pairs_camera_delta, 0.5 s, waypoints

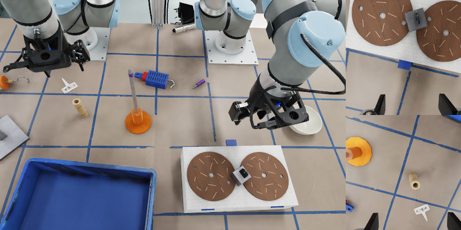R -307 -124 646, -12 39 91, -95 22 -22, 88. L 210 10 626, -5 45 89, -97 21 -15, 70. Camera 813, 6 -50 -86

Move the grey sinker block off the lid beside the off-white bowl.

L: position x=+8 y=+158 z=+39 rotation rx=-2.5 ry=-8.9 rz=-15.1 grip=+1
